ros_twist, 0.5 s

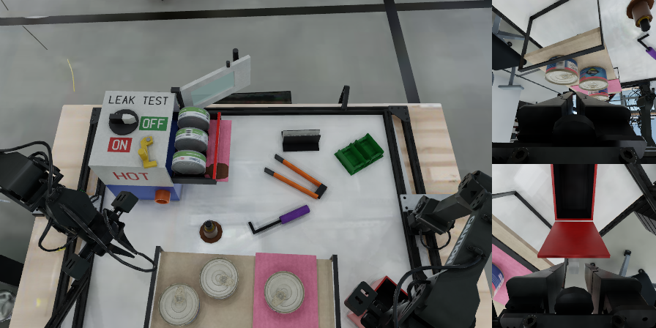R -280 -243 212, -11 11 -99, -71 -71 0, 23. L -130 244 267, -36 -60 -71, 87 -50 -2, 0. Camera -304 9 1034, 43 0 -90, -1 -100 -1

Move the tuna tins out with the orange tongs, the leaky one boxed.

right_twist: {linear: {x: 0.015, y: -0.018, z: 0.056}, angular: {x: 0.19, y: 0.09, z: 0.03}}
right_gripper: {position: 0.024}
left_twist: {linear: {x: 0.000, y: 0.000, z: 0.000}, angular: {x: 0.00, y: 0.00, z: 0.00}}
left_gripper: {position: 0.000}
